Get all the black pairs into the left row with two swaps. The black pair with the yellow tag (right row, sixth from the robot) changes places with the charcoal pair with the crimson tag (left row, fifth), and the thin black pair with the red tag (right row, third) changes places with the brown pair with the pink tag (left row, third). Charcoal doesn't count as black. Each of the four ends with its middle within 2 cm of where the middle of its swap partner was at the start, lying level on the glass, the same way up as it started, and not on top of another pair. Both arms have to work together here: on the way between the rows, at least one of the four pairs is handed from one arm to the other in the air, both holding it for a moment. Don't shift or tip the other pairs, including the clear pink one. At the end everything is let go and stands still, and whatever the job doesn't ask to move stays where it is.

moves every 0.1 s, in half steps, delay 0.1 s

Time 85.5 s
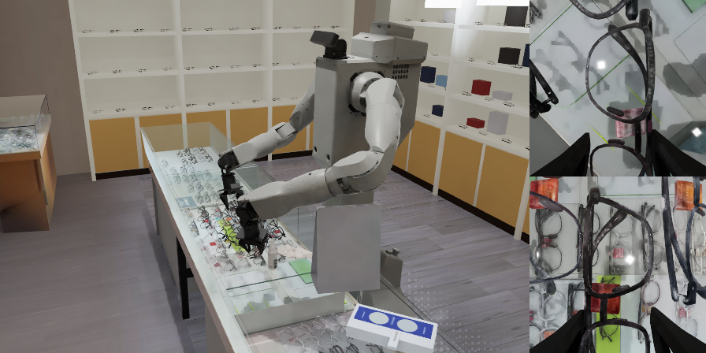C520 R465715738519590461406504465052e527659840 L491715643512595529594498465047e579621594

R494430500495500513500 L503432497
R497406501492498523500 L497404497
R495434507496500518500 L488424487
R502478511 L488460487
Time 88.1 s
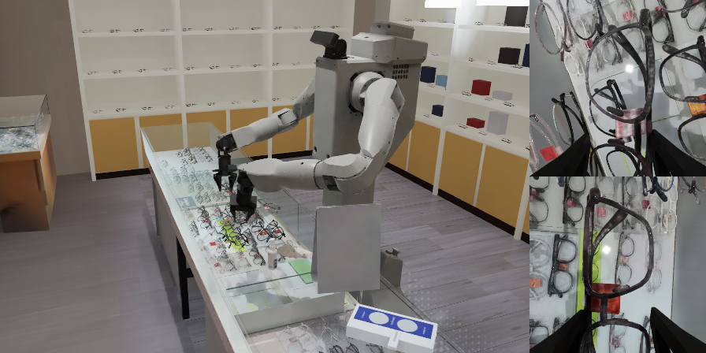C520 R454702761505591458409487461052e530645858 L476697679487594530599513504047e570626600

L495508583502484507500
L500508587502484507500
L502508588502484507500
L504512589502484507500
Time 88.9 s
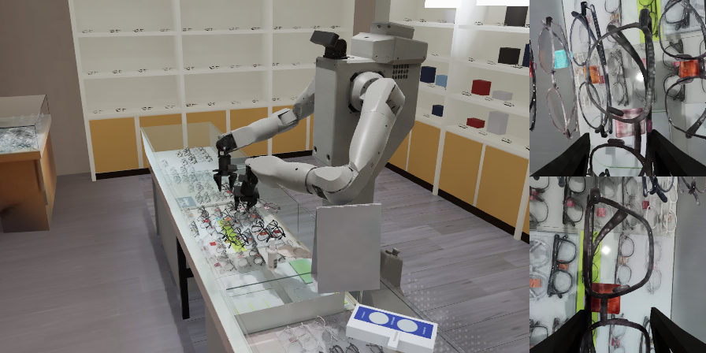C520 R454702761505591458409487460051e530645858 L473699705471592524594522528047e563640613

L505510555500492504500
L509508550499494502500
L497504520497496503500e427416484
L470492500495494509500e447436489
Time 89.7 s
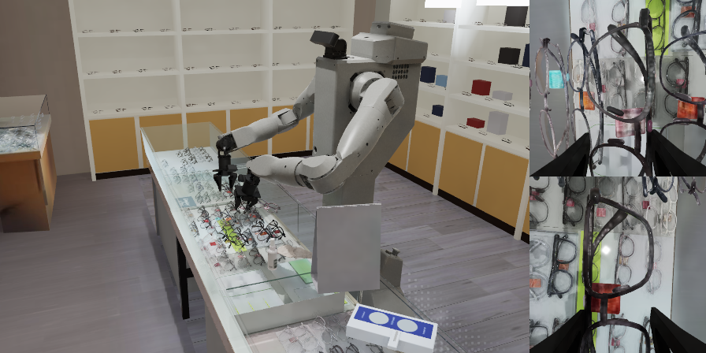C520 R454702761505591458409487460051e530645858 L474703713468592523592524532047e553632614

L500518504
L500512504
L500504504
L499502504
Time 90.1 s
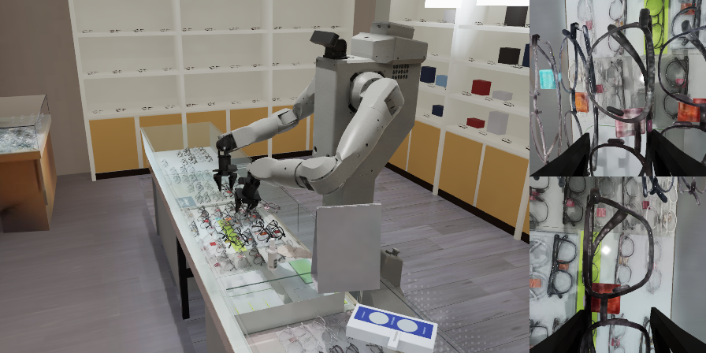C520 R454702761505591458409487460051e530645858 L474706713469592523592523532047e553633615

L499500504
hold
hold
hold
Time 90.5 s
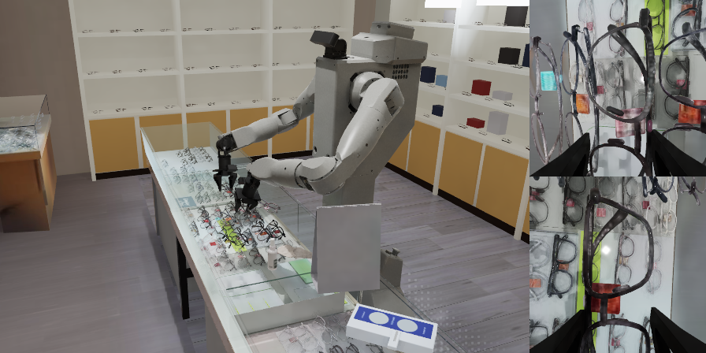C520 R454702761505591458409487460051e530645858 L474706714468592523592524532047e553633615

L499514502
L499524502
L500528500
L501524498
L496516499
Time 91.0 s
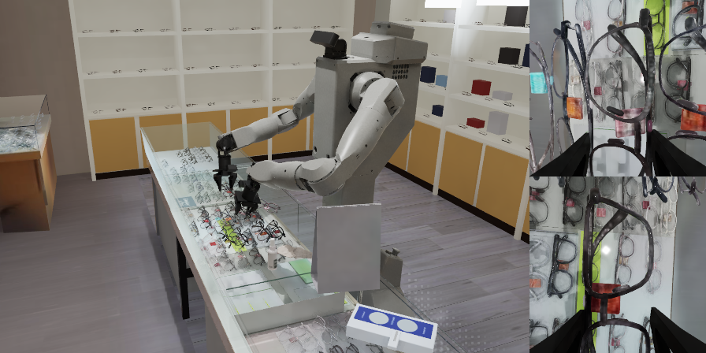C520 R454702761505591458409487460051e530645858 L474710714468592523592524532047e553634616

L496514499
L498508499
L500510500503500497500
L500514500505500493500e504510506
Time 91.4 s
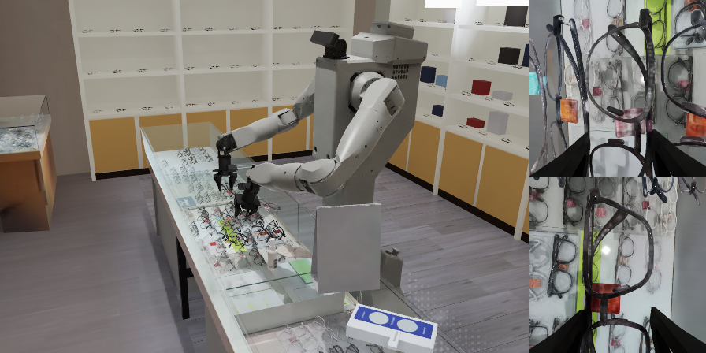C520 R454702761505591458409487460051e530645858 L473712714468592523592524532047e553635617

L499512497503500492500
L500506500501500496514
L499500502501500498506
hold
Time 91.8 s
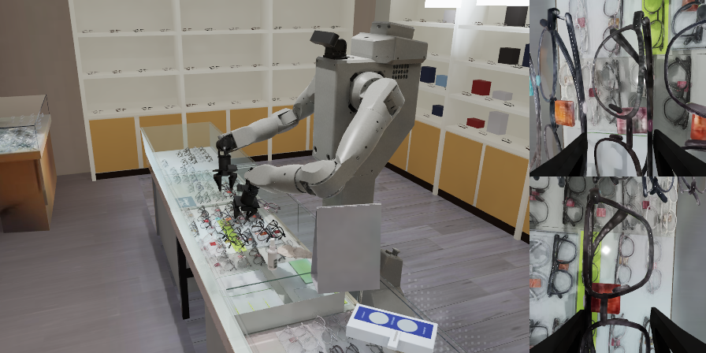C520 R454702761505591458409487460051e530645858 L473714714471592525592521532054e553636617

hold
hold
hold
hold
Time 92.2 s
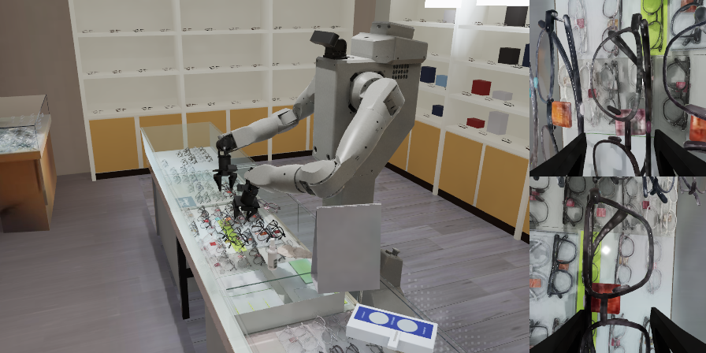C520 R454702761505591458409487460051e529645859 L473714714471592525592520532052e553636617

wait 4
Re487478512
Re472454524
R497498508e461436530
R481484510e455430528
R481486506e454428526
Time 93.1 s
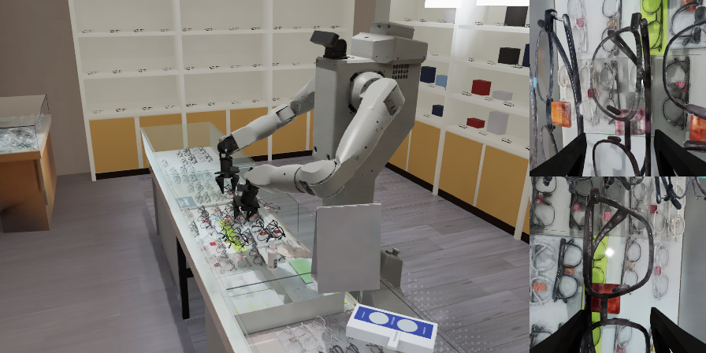C520 R455703760507590458409488460051e526639861 L473714714471592525593520532052e553636617

R500500504e457428525
R506506507e460430522
R503504510e461432518
R492496510e462434516
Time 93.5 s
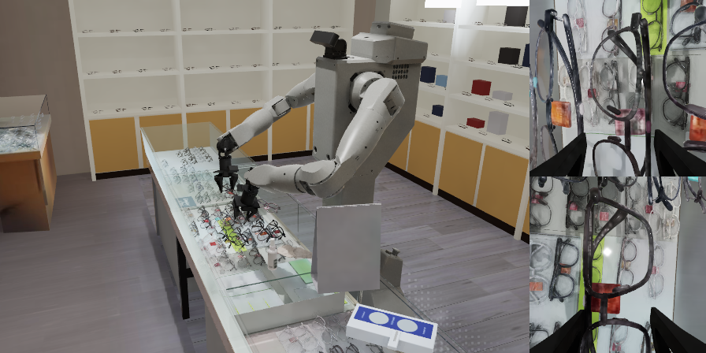C520 R455703760507590458410488459051e519629864 L473714714471592525593520532052e553636617

R488494508e464436512
R497500509e467442509
R504506508e470446506
R502504507e473450505
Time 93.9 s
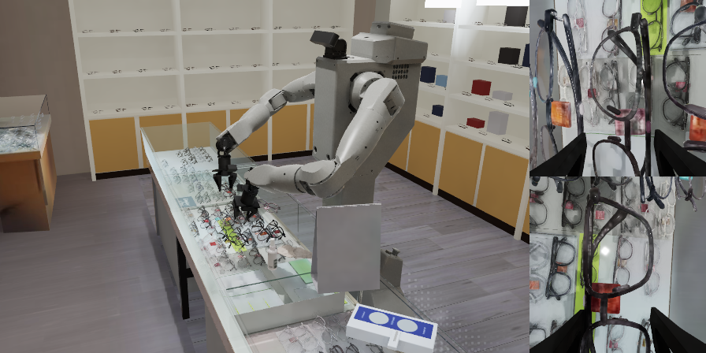C520 R454702760506590458409487460051e513620866 L473714714471592525593520532052e553636617

R498500506e473450503
R496498505e474452501
R496498505e476456502
R500502506
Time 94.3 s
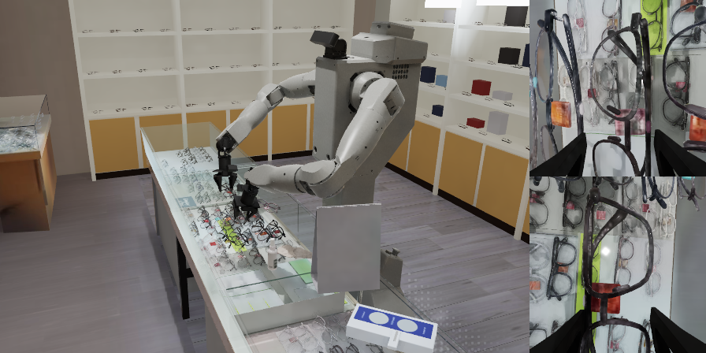C520 R454702760506590457409487460051e510614866 L473714714471592525593520532052e553636617

R502504505
R505506504
R515514506
R508506503
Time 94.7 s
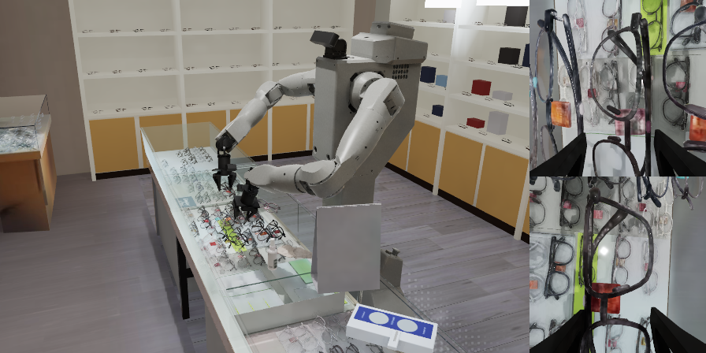C520 R454702761506590458409487460051e508611866 L473714714471592525593520532052e553636617

hold
R496496499
hold
R504504500
